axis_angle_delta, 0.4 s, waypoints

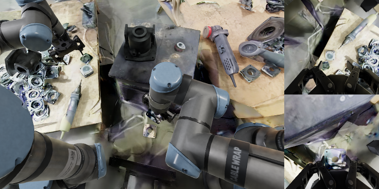R 252 -44 256, -1 0 -100, -60 -80 1, 76. L 505 365 283, 0 0 -100, -64 77 0, 88. Camera 72 -1 871, 40 4 -92, 4 -100 -2

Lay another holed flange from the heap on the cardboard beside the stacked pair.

right position: 0.5 -15.1 14.7; rotation: -0.01 -0.01 -1.00 20.3; gripper: 5.1
left position: 0.0 0.0 0.0
